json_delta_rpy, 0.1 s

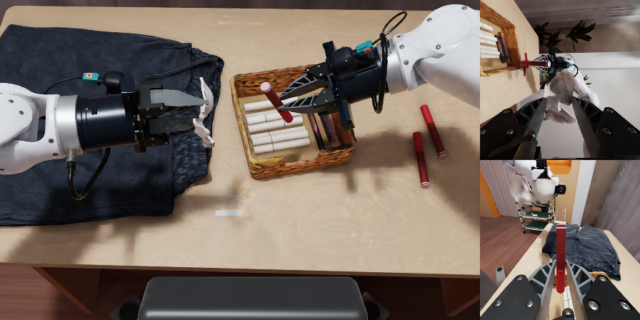R 471 -55 195, -7 92 -39, 99 11 6, 13. L 392 62 277, 13 -99 -8, 1 -8 100, 38. Camera 8 3 851, 48 1 -88, 0 -100 -1

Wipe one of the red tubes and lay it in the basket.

{"right": {"position": {"x": 11.4, "y": -1.3, "z": -6.7}, "rotation": {"roll": -3.9, "pitch": -1.3, "yaw": -0.2}, "grip": 0.00}, "left": {"position": {"x": 0.1, "y": 0.0, "z": -0.4}, "grip": 0.00}}
